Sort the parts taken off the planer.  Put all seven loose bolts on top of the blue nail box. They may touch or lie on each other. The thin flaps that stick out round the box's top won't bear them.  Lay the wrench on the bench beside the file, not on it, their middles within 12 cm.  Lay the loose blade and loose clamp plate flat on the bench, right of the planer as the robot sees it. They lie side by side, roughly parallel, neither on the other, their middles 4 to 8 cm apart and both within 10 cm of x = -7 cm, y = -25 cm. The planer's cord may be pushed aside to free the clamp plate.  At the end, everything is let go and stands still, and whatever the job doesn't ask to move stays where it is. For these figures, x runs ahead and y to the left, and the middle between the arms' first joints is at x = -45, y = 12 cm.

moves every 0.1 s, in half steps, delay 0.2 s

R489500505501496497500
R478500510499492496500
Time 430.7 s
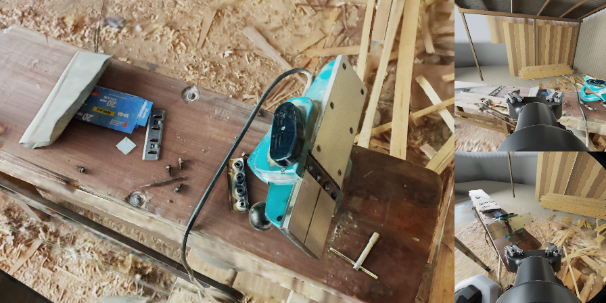C563 R603673312464559572588496547090e612643171 L406671323514525596599502485090e408681165

R469500511498488494500e524452511
R468502509498488494500e525440510
R469504508498488494500
R468500509498488494500
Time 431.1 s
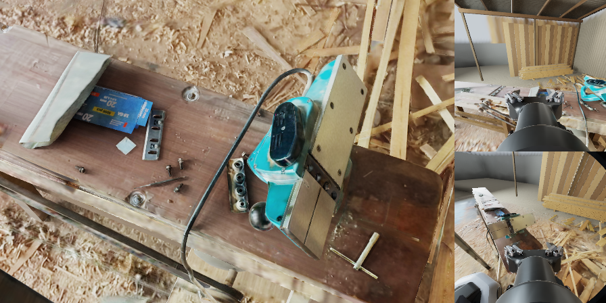C563 R599673314462560570585493552090e615638173 L406671323514525596599502485090e408681165

R476498507499492496500e515462512
R476500507499492496500e515454512
R473504506498488494500
R466500510498486494500
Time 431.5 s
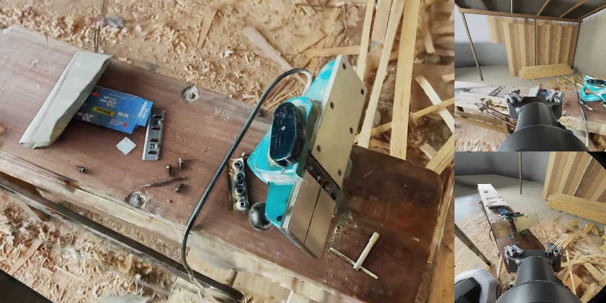C563 R595673316460562567581491557090e619632176 L406671323514525596599502485090e408681165

R469500511498488494500
R468500509501488494500e517466522
R469500508501488494500e516460521
R476502504497492495500
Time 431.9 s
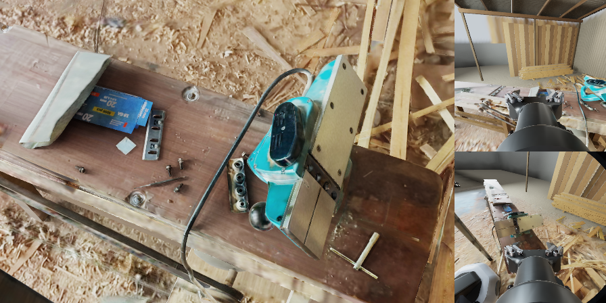C563 R589673319456564564576488564090e623628181 L406671323514525596599502485090e408681165

R476500507498492497500
R471498510499490496500
R468500509500488493500e516480528
R468500509500488493500e514480529
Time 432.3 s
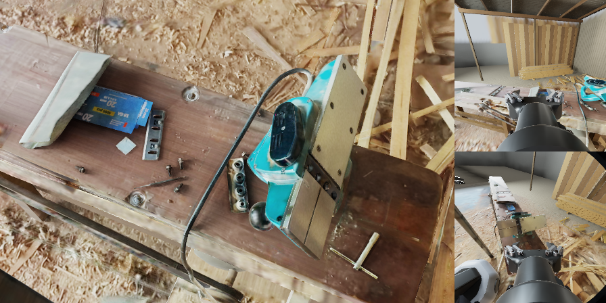C563 R584673320455566560571486569090e626623185 L406671323514525596599502485090e408681165

R468500509499488496500
R469500508499488496500
R479502504499492496500
R480500506499492496500
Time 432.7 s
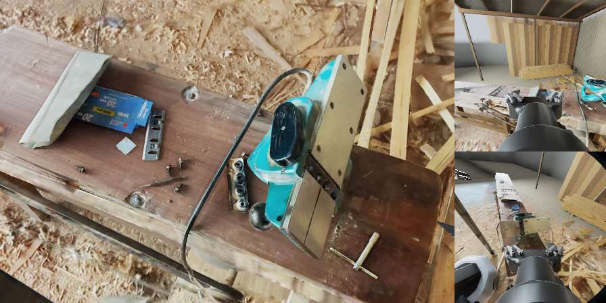C563 R578673323453568556565483574090e629621191 L406671323514525596599502485090e408681165

R475500509498490494500
R471500510498488494500
R472500512498490494500
R474500512498490494500
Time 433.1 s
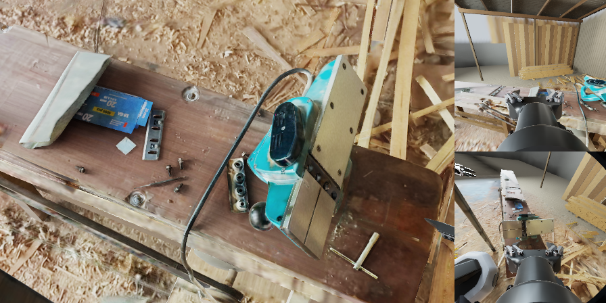C563 R573673324452570552559482579090e631621197 L406671323514525596599502485090e408681165

R474500512501490494500
R487500509501494497500
R487502509499494496500
R481502510498490494500
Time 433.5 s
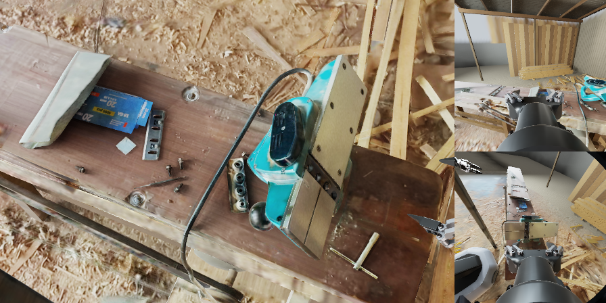C563 R568673326451572549553480582090e634621205 L406671323514525596599502485090e408681165

R474500512498488494500
R478500514501490494500
R478500514501492494500
R477500513498492494500
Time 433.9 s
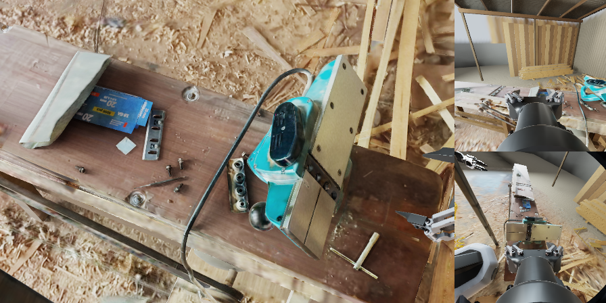C563 R563673328450574545545478586090e635621211 L406671323514525596599502485090e408681165

R485498510499494496500
R486498512499492496500
R482502512499490496500
R477500515499490496500
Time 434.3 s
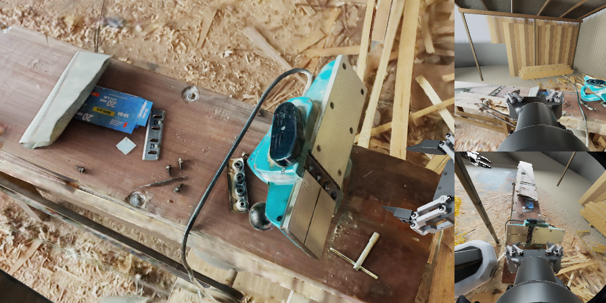C563 R558673330450576541539477589090e636621219 L406671323514525596599502485090e408681165

R478500514498492494500
R478500514498492494500
R477498513501490494500
R486498512501494497500
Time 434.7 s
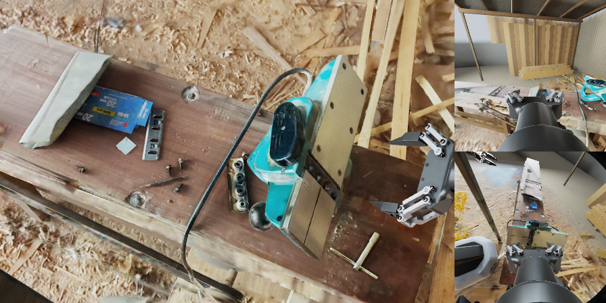C563 R553674332450579537532477592090e637621227 L406671323514525596599502485090e408681165

R484498513499494496500
R481500515498494494500
R477498515499492496500
R477498515499492496500
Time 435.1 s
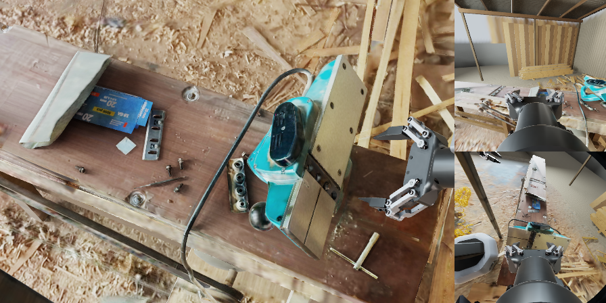C563 R548674334451581533526477594090e636622235 L406671323514525596599502485090e408681165

R477498515500494493500
R477498515500494493500
R477498515498492494500
R477498515498494494500
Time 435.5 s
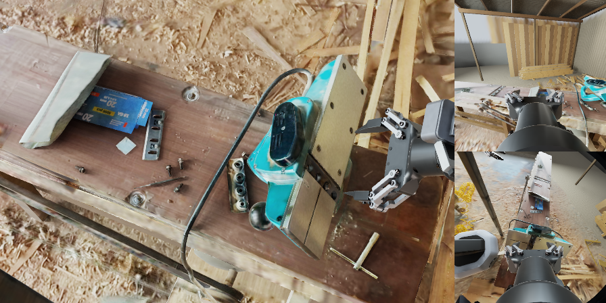C563 R543674336453583530519476595090e635621245 L406671323514525596599502485090e408681165

R477498515498496494500
R478500514498496494500
R481500515498496494500
R478500514497496492500
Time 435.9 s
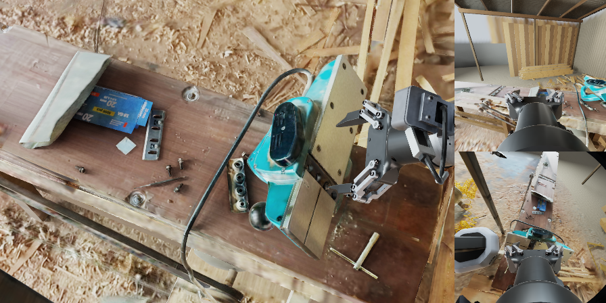C563 R537674339455585527513477596090e632617254 L406671323514525596599502485090e408681165

R477500515497496492500
R479500516498494494500
R483502514498496494500
R480500513498496494500
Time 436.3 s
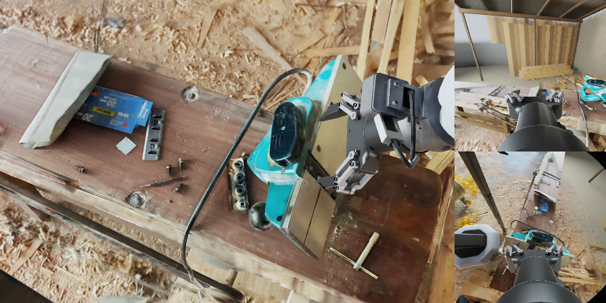C563 R532674341458588524508478597090e628609262 L406671323514525596599502485090e408681165

R478500514498496494500
R478500514498496494500
R478500514498496494500
R477500515497496492500
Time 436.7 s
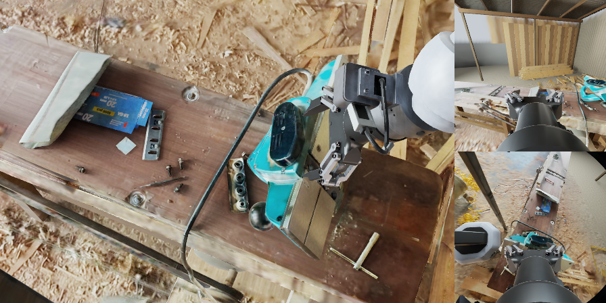C563 R527675343462590521503479598090e624603269 L406671323514525596599502485090e408681165

R478500517497496492500e464454533
R478498517498496494500
R484500515498496494500
R480500513498496494500
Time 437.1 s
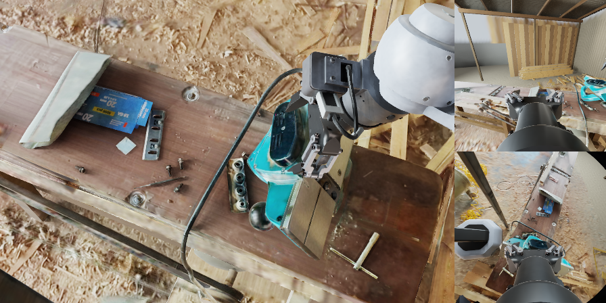C563 R522675346466592518498480598090e617596276 L406671323514525596599502485090e408681165

R478502514498496494500e458452523
R476504514498494494500e452444522
R482500519500496493500
R481500518498496494500
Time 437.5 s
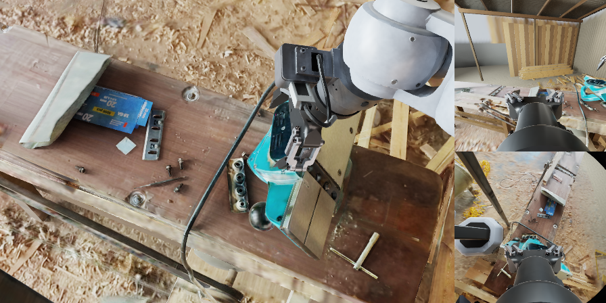C563 R516676347469594515493482598090e609589282 L406671323514525596599502485090e408681165

R477500515497496492500e449458521
R475502517497496492500e443452519
R483500518500496493500
R485506517501496494500
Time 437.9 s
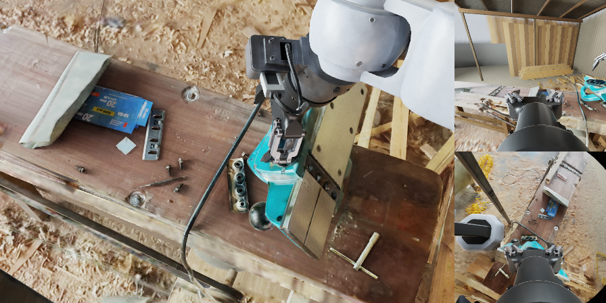C563 R511676350473596512488484598090e600582286 L406671323514525596599502485090e408681165

R480510513498494494500e449470514
R477512513497494492500e439464516
R483508518500496493500
R482510517498496494500
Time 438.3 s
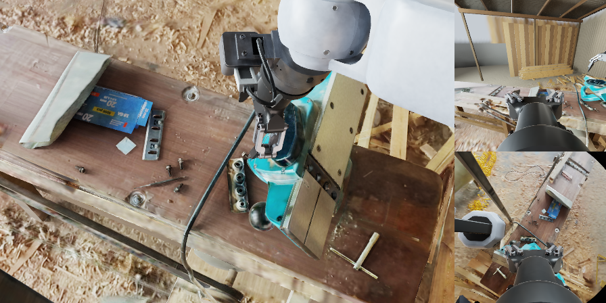C563 R506678352477597510483486598090e590577290 L406671323514525596599502485090e408681165

R479514516498496494500e442480514
R478512517498496494500e437476513
R487506516500496493500
R490512514500496493500
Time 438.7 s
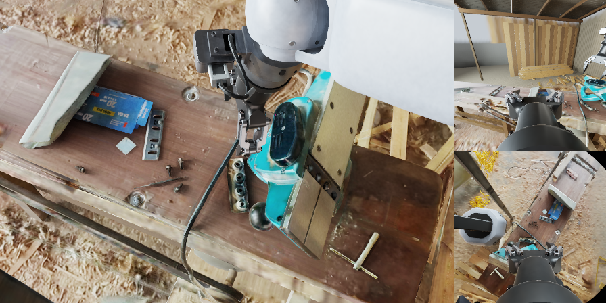C563 R501681354481598507479489597090e579574293 L406671323514525596599502485090e408681165

R492524510498496494500
R494528509498496494500
R494526509498494494500e456498513
R491526508497494492500e453498512
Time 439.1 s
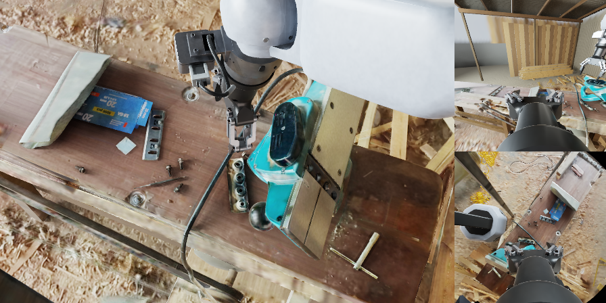C563 R499685355486599506475491596090e571573296 L406671323514525596599502485090e408681165

R493524512499496491500
R493524512498496494500
R494522509499496496500
R498520508499496496500
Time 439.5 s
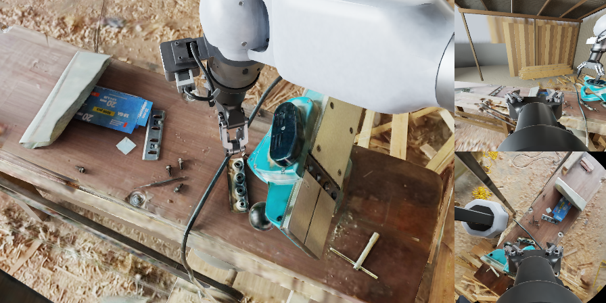C563 R497690356490599503470494595090e564574299 L406671323514525596599502485090e408681165

R501520504
R503520505501498497500
R503518505499498496500
R501514504
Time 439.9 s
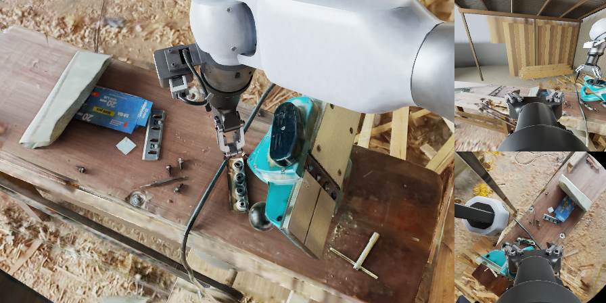C563 R497694357493600503468495595090e561576301 L406671323514525596599502485090e408681165

R502512503e504516509
R503512505501498497500e507518510
R498512501
R497510502
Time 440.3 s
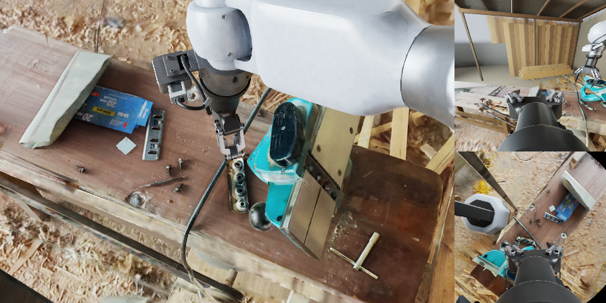C563 R498697357495600502467496594090e560578302 L406671323514525596599502485090e408681165

R501508504500498500500
R501508504
R501510504499500498500
R502510503
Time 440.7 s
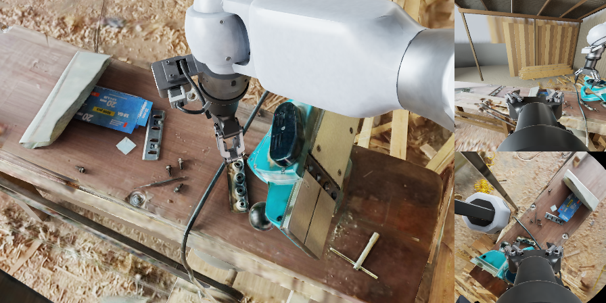C563 R497699357495600502466497594090e560580303 L406671323514525596599502485090e408681165

R502510503501498497500
R503508505
R501510504e504516507
R502510506e506518508
